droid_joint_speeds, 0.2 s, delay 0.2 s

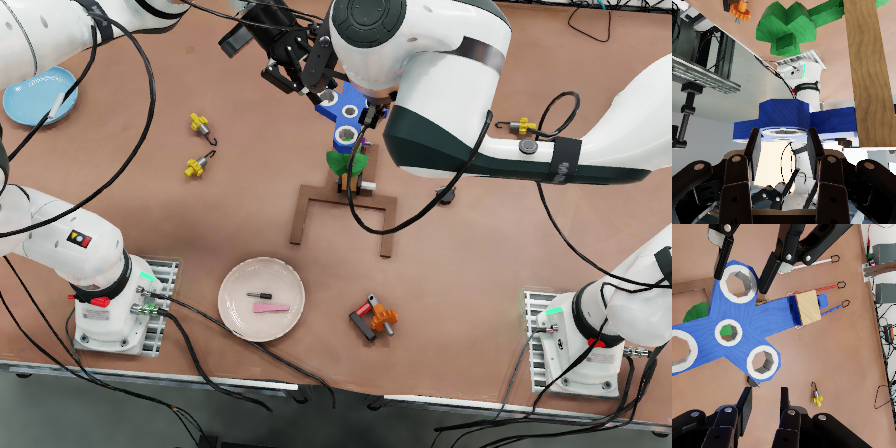R joints 51 -4 28 -95 -26 90 9, 226 -29 500, 44 -12 -89, 83 -32 45, 28. L joints -16 -16 -16 -124 -59 98 -77, 260 77 455, -46 -65 -60, 84 -54 -5, 42. Camera -283 21 1153, 39 2 -92, 8 -100 1

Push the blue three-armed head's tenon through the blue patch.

[0.01, -0.15, -0.01, -0.26, 0.07, 0.13, 0.04, 0.69, -0.05, -0.08, 0.04, -0.09, -0.04, 0.02, 0.00, 0.36]
